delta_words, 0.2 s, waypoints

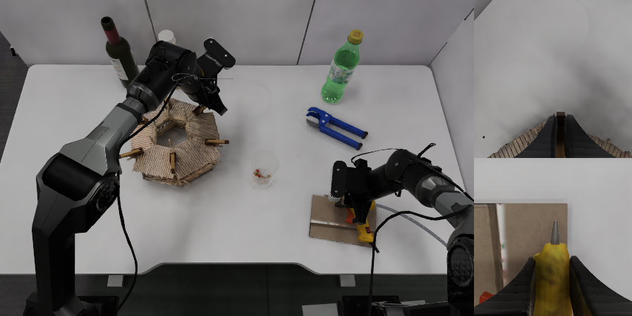R 247 798 264, -30 95 6, 18 -1 98, 23. L -55 696 473, 23 93 28, 66 7 -75, 6. Camera 859, 0 91 42, 100 0 0

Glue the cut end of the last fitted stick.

R right 0 close 23 L left 10 up 1 away 7 tipaway 1 ccw 1 close 6
